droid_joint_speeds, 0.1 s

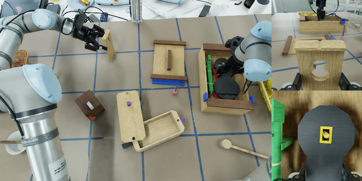R joints 72 -67 107 -133 -88 -17, 584 -416 51, 2 2 -100, -3 -100 -2, 58. L joints -80 -151 -45 -121 33 141, 764 153 113, -23 -90 -37, -97 25 1, 64. Camera 174 -3 817, 41 3 -91, -3 -100 -4

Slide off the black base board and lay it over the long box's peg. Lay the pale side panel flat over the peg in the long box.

[0.00, 0.03, 0.01, -0.04, 0.00, 0.00, 0.82, 0.00, 0.00, 0.00, 0.00, 0.00, 0.00, 0.73]
